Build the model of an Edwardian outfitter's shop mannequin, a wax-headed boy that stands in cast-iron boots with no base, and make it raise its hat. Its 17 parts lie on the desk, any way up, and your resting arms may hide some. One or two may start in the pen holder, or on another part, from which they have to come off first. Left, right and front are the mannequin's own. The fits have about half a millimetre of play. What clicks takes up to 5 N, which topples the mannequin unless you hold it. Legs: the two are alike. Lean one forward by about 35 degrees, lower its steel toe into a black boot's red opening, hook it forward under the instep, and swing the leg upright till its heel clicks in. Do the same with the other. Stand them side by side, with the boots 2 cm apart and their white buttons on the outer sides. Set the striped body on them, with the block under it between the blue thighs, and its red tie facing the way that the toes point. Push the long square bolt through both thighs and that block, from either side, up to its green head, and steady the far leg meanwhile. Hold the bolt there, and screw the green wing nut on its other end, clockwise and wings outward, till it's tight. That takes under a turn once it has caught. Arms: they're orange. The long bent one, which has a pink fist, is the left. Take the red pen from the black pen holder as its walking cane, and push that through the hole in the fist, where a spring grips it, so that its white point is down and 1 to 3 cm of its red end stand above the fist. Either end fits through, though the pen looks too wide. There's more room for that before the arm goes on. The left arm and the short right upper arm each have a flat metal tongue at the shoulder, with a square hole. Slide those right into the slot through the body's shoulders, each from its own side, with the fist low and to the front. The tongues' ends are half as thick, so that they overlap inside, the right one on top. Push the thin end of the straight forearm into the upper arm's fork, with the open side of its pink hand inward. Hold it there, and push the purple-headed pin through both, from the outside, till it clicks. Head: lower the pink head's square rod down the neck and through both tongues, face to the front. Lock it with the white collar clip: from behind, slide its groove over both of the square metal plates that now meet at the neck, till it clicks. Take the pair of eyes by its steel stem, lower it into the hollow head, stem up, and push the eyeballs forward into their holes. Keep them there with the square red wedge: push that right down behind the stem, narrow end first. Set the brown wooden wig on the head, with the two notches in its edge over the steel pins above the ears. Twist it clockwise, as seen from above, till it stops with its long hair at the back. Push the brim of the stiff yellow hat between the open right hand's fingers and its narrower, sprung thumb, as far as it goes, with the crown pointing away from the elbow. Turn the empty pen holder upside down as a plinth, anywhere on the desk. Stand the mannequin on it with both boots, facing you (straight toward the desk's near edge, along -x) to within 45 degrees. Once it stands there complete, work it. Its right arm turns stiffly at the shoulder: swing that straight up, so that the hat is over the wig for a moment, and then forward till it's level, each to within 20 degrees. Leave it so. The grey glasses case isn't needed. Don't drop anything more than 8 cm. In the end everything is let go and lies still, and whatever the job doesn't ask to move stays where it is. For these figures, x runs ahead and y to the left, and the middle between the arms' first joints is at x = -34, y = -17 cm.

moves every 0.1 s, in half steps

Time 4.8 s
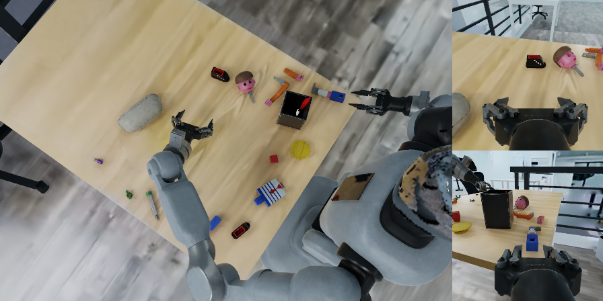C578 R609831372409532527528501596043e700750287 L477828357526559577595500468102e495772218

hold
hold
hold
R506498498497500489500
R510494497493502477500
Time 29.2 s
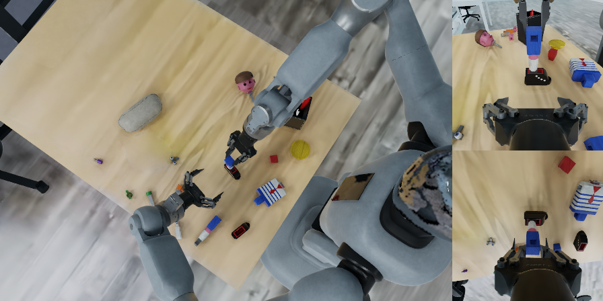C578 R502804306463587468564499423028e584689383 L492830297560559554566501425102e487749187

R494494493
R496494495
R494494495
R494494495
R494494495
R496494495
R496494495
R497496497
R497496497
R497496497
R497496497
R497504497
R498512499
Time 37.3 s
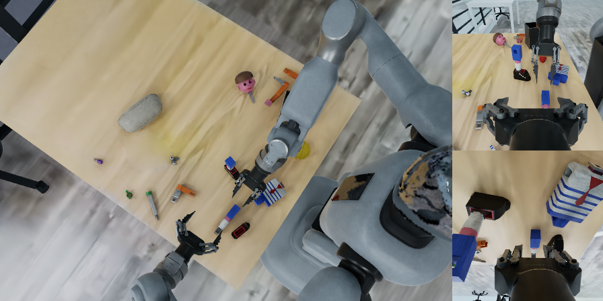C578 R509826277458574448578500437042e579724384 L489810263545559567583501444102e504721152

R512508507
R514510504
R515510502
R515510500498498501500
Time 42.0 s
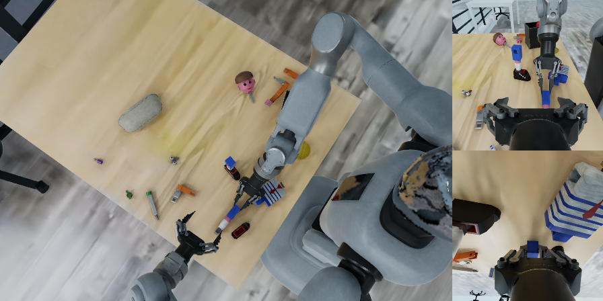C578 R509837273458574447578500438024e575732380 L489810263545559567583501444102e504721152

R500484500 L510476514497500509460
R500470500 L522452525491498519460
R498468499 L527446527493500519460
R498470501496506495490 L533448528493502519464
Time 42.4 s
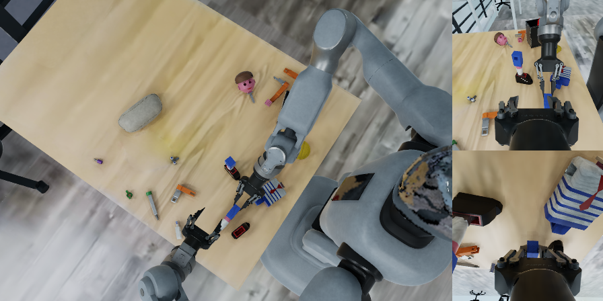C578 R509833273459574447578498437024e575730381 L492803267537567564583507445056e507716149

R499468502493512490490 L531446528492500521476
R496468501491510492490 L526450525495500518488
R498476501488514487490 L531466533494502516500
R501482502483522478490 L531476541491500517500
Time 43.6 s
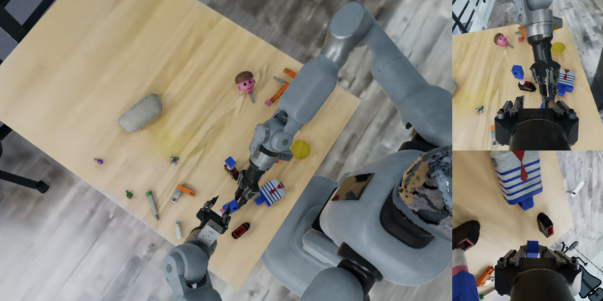C578 R508821274464570438530446421024e587735386 L499793276525576559581516444038e508716149

R495484506481526479490
R495484506480526477490
R495482504481524479490
R493482506481524479490e528524504
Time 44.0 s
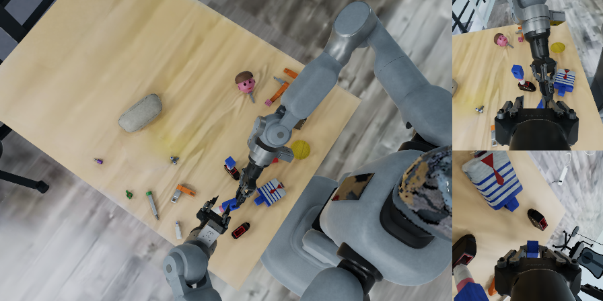C578 R508818274465568435506433426024e591737387 L499793276525576559581516444038e508716149

R495482506479526479490e530526503
R495482506479526479490
R496484507481526479490
R495482506481524479490
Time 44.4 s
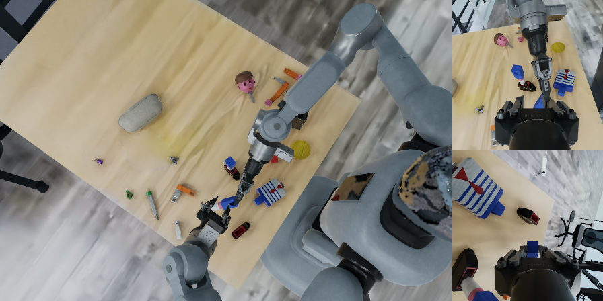C578 R507814275463564432481424438024e595741388 L499793276525576559581516444038e508716149

R497482505479524479490
R497482505479524479490
R498484507479526477490
R497480505479524479490e527522500
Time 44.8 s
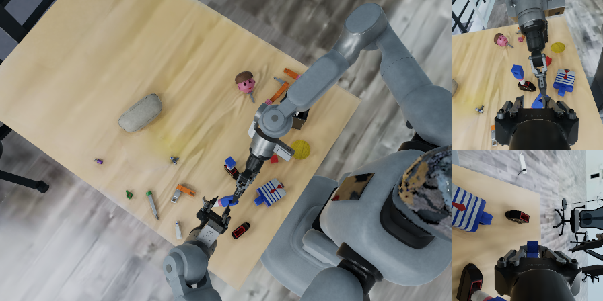C578 R506811276461559430458420456024e600743388 L499793276525576559581516444038e508716149

R497482505479524479490e527522500
R497480503479524479490
R499482502479524479490
R499482502479524479490
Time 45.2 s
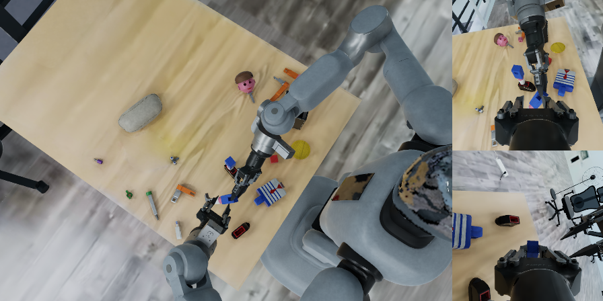C578 R506808277457555428440424477024e604746388 L499793276525576559581516444038e508716149

R499482504479524477490
R497480505479522477490
R498482507479522479490
R498482507479524479490e530524495
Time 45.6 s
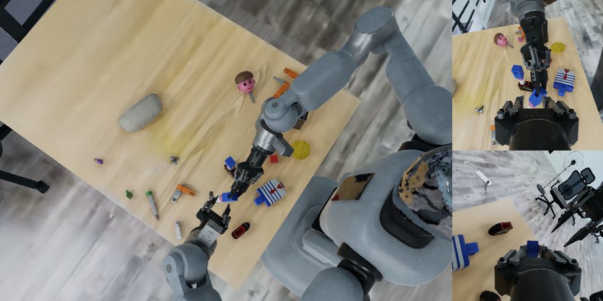C578 R505805278454552428425433500024e608748388 L499793276525576559581516444038e508716149

R497482505479524477490e529526493
R499480502477522478490
R498482507477522480490
R497484509477522480490
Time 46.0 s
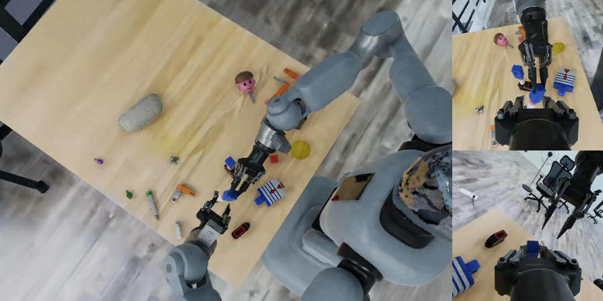C578 R505802280450548428417449523024e613752387 L499793276525576559581516444038e508716149

R495484510477522478490
R493484511477522478490
R495486510480520481490
R497488509482518482490
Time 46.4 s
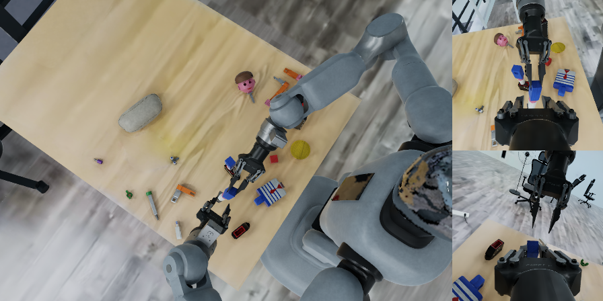C578 R504799282446545428416467543024e617754387 L499793276525576559581516444038e508716149

R498490507486514488490
R496488507486514488490e520518492
R496488507483514484490e520520490
R498488507483512486490
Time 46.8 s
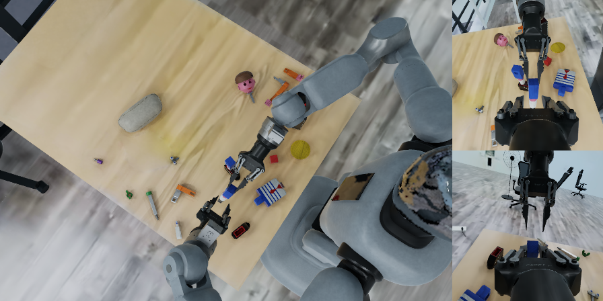C578 R503797283444542429418482554024e620757385 L499793276525576559581516444038e508716149

R497494505492508494490
R499498504
hold
hold
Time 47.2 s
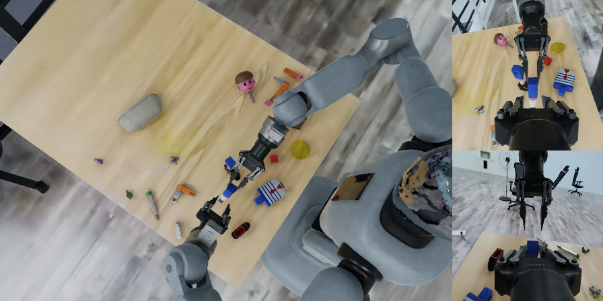C578 R503797283443542429419485556024e621757385 L499793276525576559581516444038e507716149

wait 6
L508518512498500499500
L513534523
L514528519
L508524514
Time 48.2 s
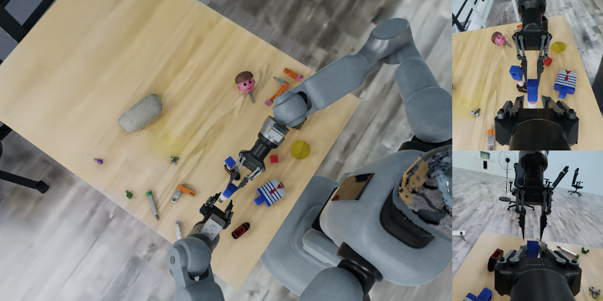C578 R503797283443542429419484556024e621757385 L501798280526577559581516444038e504719152

L507524515
L510524514498500499500
L507520510
L504514507
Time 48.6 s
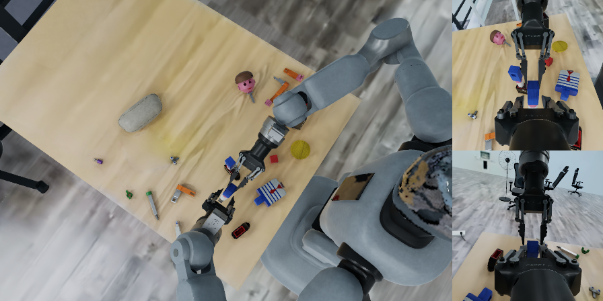C578 R503797283443542429419484556024e621757385 L503802283526577558581515444038e502722154

L503512503
L502510506
L504512507
L504512505
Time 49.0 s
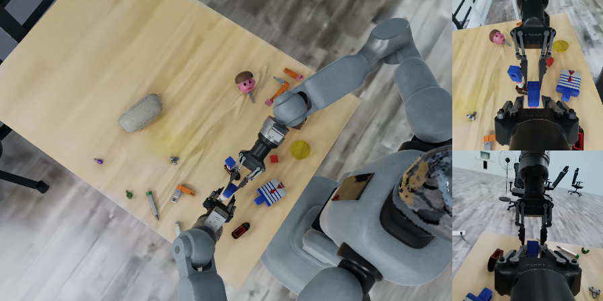C578 R503797283443542429419484556024e621757385 L503804284526577558581515444038e501724155

L504512505
L501510504
L502506499
hold
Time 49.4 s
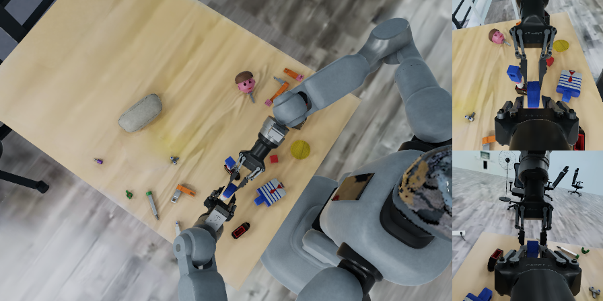C578 R503797283443542429419484556024e621757385 L504805285526577558581515444038e500725156

hold
hold
L500502500499500498463
L500500500499500498463
L500500500500498500474
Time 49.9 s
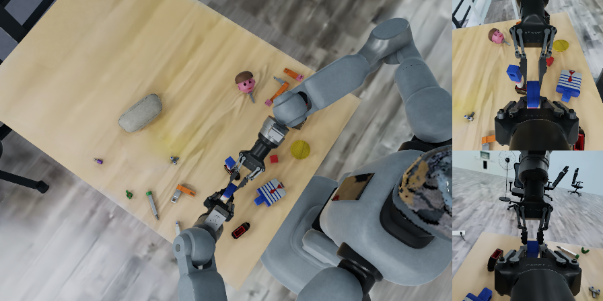C578 R503797284443542429419484556024e621757385 L504805285526577558582514444024e500725156

L500500500500498500478
L500500500500500500478
L500500500500500500478
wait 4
R499500498500500500520
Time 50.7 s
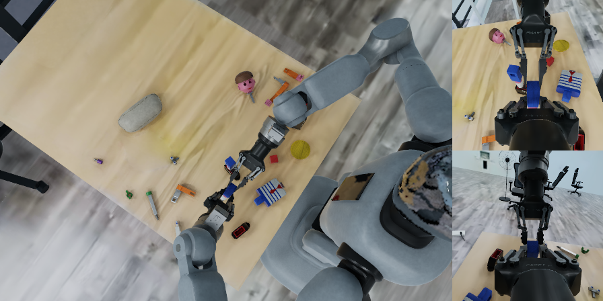C578 R503797284443542429419484556024e622757385 L504805285526577558582515444024e500725156

R499500498500500500520
R500500500500500500518
R498502501500500500506
hold
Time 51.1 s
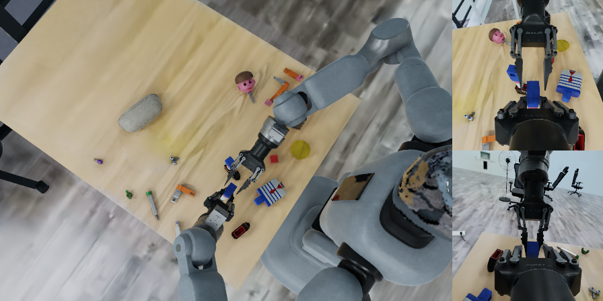C578 R503797283443541429419484556043e622757385 L504805285526577558582515444024e500725156

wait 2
R508496512
R517490522
R526484544499494498500
R528480558499488496500
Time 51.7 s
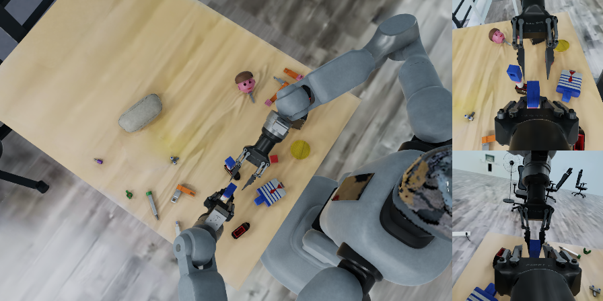C578 R508794288447541426416486553043e625754387 L504805285526577558582515444024e500725156

R512488555499494498500
R507496558499490496500
R513502565498480494500
R501504579501484496500e492494502
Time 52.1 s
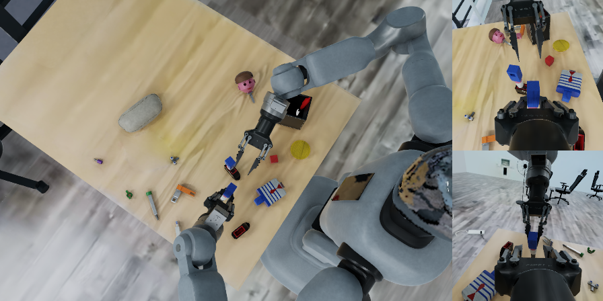C578 R511793299457541420410489543043e627749389 L504805285526577558582515444024e500725156

R500516575498484494500e485506498 L515498475492508502490
R505526572496480493500 L531496451484516503490
R501532566496482493500 L533492450485516505490
R498538563498484494500 L532490453485516505490
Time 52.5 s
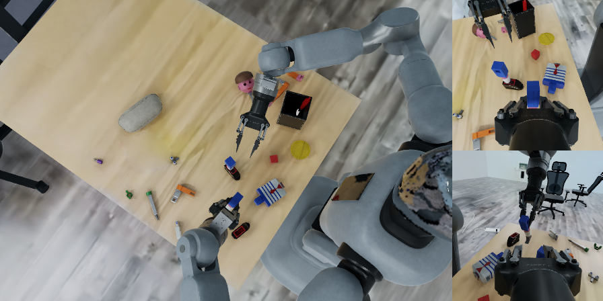C578 R513797311471540413405493529043e621750389 L509805276530583547576510436024e501723154

R503550558498480492500 L536490447483518505490
R504548555498482492500 L532490453485516505490
R500544548498486494500 L529492458487514504490
R502540541498486494500 L524494463489514503490
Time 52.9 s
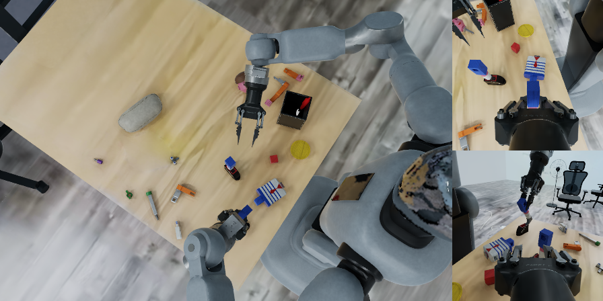C578 R515805321485540409401497515043e612752387 L515804266532589534568504427024e502721153

R500534534498488494500 L522496470490512503490
R499528530499492496500 L516496476493508504490
R501522523499494496500e465484500 L513496481495506504490
R501518516499496496500e470476505 L510498484496506501490
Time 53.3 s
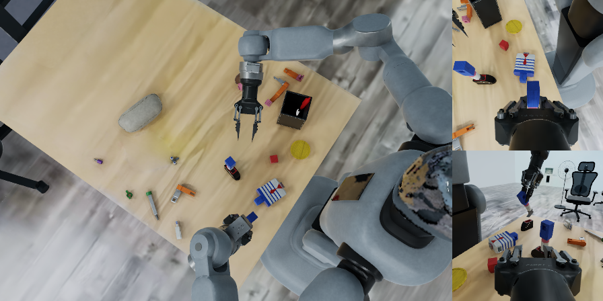C578 R515810325492538408400500509043e605752386 L518804261532591528564501423024e503721153

R502514512 L506504492
R502506506 L503510495
L503514497
Re490476507 L503514497
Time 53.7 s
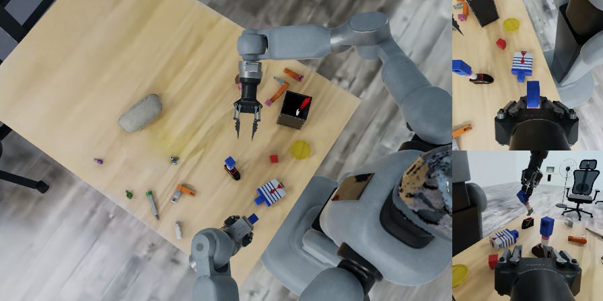C578 R515811326492538408400500508043e603750386 L519806260532591527564501423024e503721153

Re488470510 L501512498
R504506505 L501510498498502501490
R503504503 L499506498
hold
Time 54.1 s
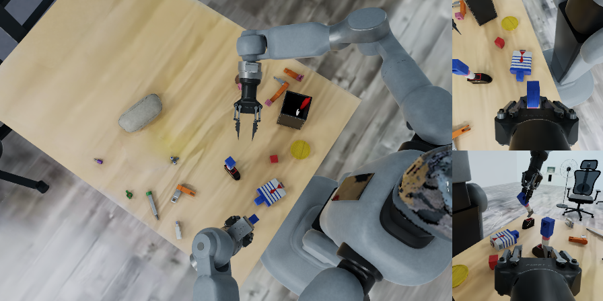C578 R515811326493538408400500508043e602747387 L519807260532591526563500422024e502721153

hold
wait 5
L500512500
L502522499
L502526499
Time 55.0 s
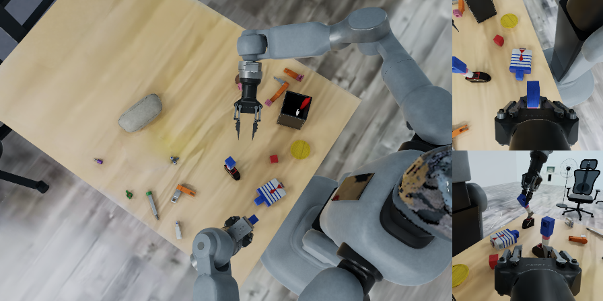C578 R515811326493539408400501508043e602747387 L519810259532591526563500422024e502722154

L502524499
L502524501
L505524503
L508514506503502495490
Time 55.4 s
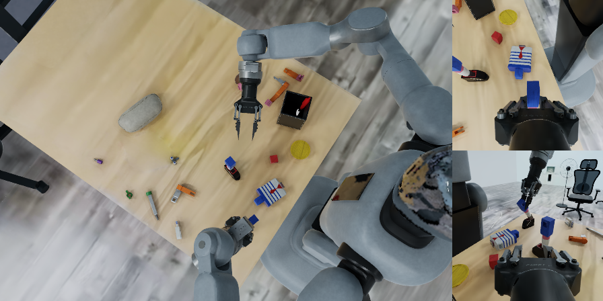C578 R515811326493539408400501508043e602747387 L520815260532591526563500422024e501723154

L508504506506500492490
L498498501511500486490
L489496493513500481490
L481496487515498481490
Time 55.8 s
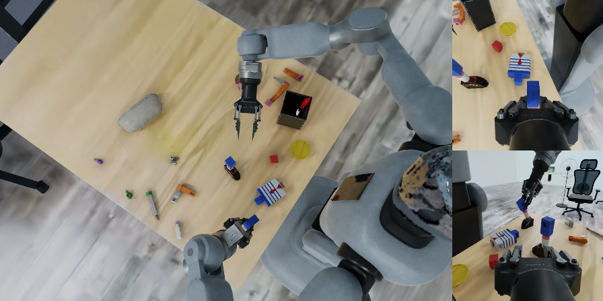C578 R515811326493539408400501508043e602747387 L520814260543584533562500421024e503721153

L479498487515496481490
L479498487515498481490
L481500487515498481490
L479500485515498481490
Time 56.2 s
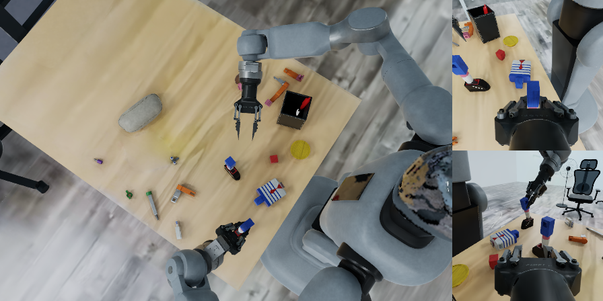C578 R515811326493539408400501508043e602747387 L518813258554573543562500421024e505719151

L479500485515498481490
L485502492509498489490
L488504493507498489490
L490500495511500486490
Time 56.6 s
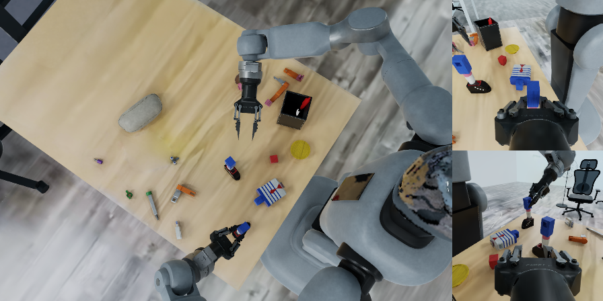C578 R515811326493539408400501508043e602747387 L515813256561563548562500422024e505720151

L488502493509498487490
L488504493509498489490
L489504493511500488490
L489504493511500486490
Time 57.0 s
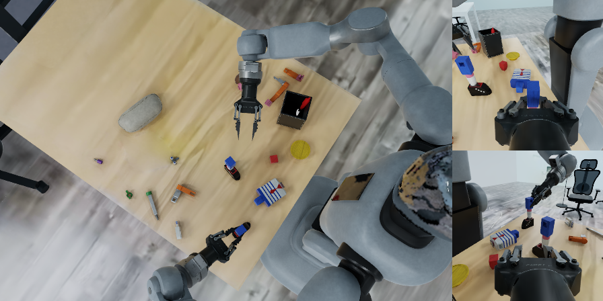C578 R515811326493539408400501508043e602747387 L513813255566553553562500422024e503722153

L493504496506498492490
L495504497
hold
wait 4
R507458496510496512491 L505466532501512510490
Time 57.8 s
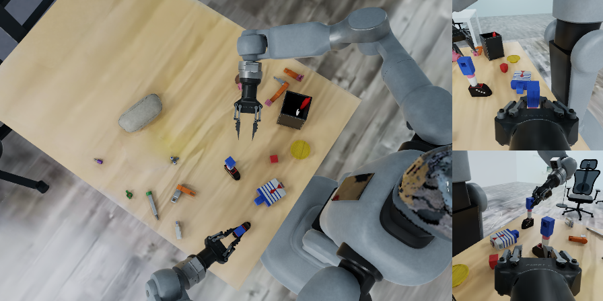C578 R515810326492540409400500508042e603746388 L513813255567552553562500421024e502724154

R514416492520492523491 L513432563503522522490
R517390487523488529494 L521402590510528526490
R520394482523488529500 L528396592511532524490
R520404482523490529500 L529404589509532524490
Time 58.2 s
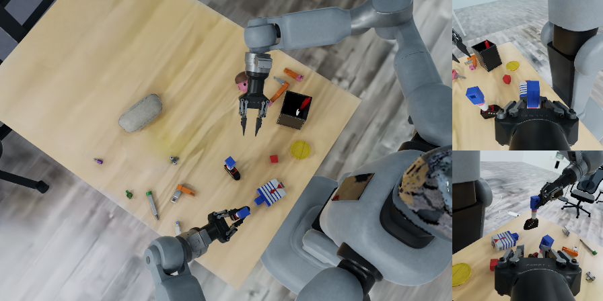C578 R518792325489553416402481501035e613734393 L515798269566563542546511412024e497727160

R518408484523492529500 L526406592509530524490
R516412485525492528500 L529412596509530524490
R515414487526492530500 L528420598508530525490
R511440482520494523500 L525438584506526521490
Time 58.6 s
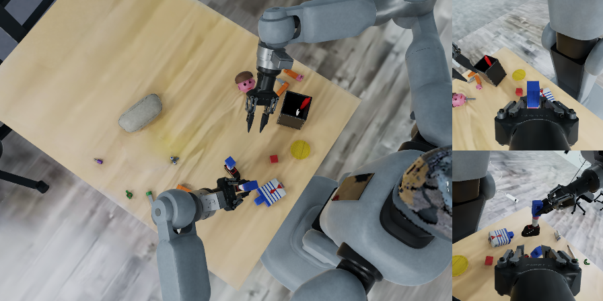C578 R520776323481564425407463492035e622726396 L520784288562572531524520405024e486733176

R506464477513496517500 L520452573507520517490
R505478475510496512500 L515464562505516515490
R503482482507498508500 L513470548505512511490
R502490491 L512476538503512510490e476462547
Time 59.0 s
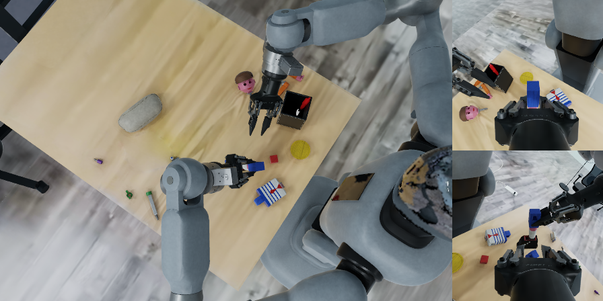C578 R521772320477567429410457489035e624723396 L523778299557577527512525404024e480733192

L507480536502510508490e476452545
L508478535502510508490
Re501486502 L506484527502508506490
Re501486502 L507484523502506506490
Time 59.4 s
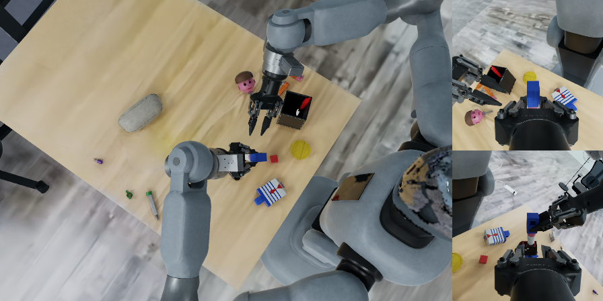C578 R521771320477567429411457489035e624722396 L524776305555580524505526403024e476727200

L503486518502504506490e491456517
L505488515503504503490e491448513
L502490512503504503490
L504490513501504502490
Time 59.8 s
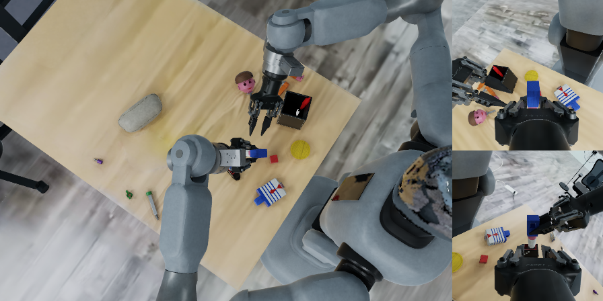C578 R521771320477567429411457488035e624721396 L524775308554581524503526404024e475721202

L507486515501506504490
L506488513503504503490e496460514
L504490507e497462505
L501492502
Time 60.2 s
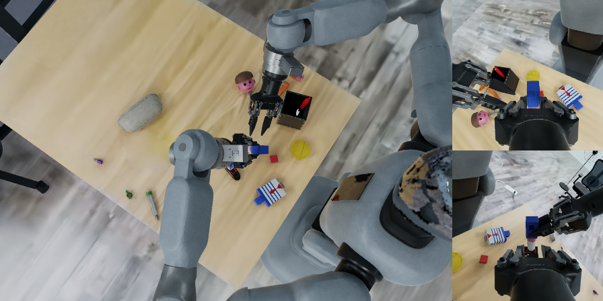C578 R521771320477567429411457488035e624721396 L525774310553582523501527404024e474716205

L502492499
L502492501
L502492501
L502492501
L502492501
L502492501
L502494501
L502496499
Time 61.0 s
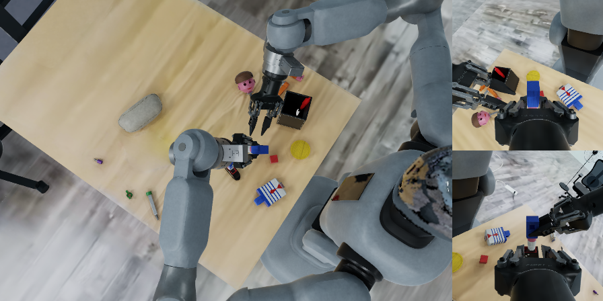C578 R521771320477567429411457488035e624721396 L525773310553582524501527404024e474716205

hold
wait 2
R496516487501498502500
R491526476
R497524476
